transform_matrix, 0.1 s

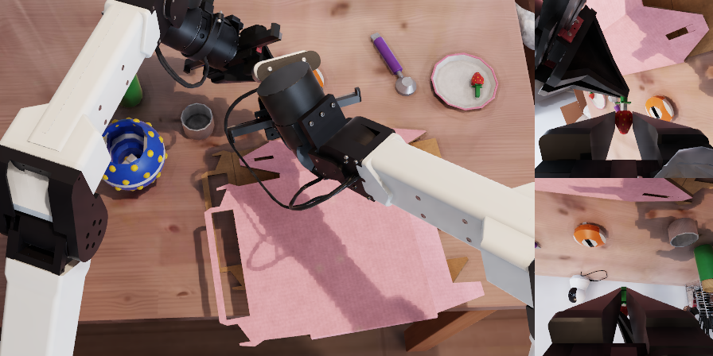R 424 -8 145, 73 19 -66, -26 97 -1, 6. L 453 3 158, -1 -70 -71, 22 69 -69, 18. Camera -2 29 885, 39 -2 -92, -4 -100 0
right matrix: -0.639 -0.257 0.726 0.424 -0.174 0.967 0.189 -0.008 -0.750 -0.006 -0.662 0.145; gripper: 0.006
left matrix: -0.975 0.222 -0.010 0.453 0.165 0.693 -0.702 0.003 -0.149 -0.686 -0.712 0.158; gripper: 0.018

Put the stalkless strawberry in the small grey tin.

right matrix: -0.679 -0.266 0.685 0.414 -0.208 0.964 0.169 -0.012 -0.705 -0.028 -0.709 0.130; gripper: 0.000
left matrix: -0.971 0.236 0.030 0.464 0.146 0.691 -0.707 0.007 -0.187 -0.683 -0.706 0.163; gripper: 0.011
